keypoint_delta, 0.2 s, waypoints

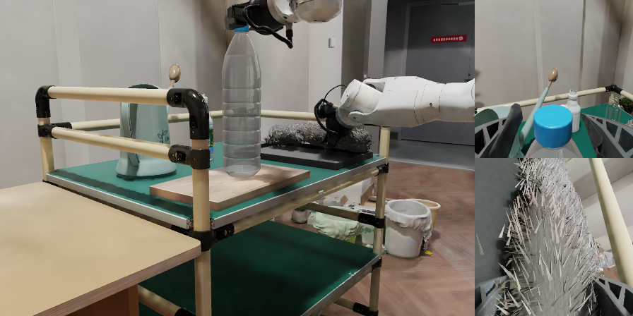R 269 176 1251, -16 46 87, 42 -77 49, 64. L 8 -102 916, -47 17 86, 88 1 48, 57. Camera 262, 0 19 98, 100 0 0

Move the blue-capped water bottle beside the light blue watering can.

R500511500516472519484532481 L497501505496501498504502502
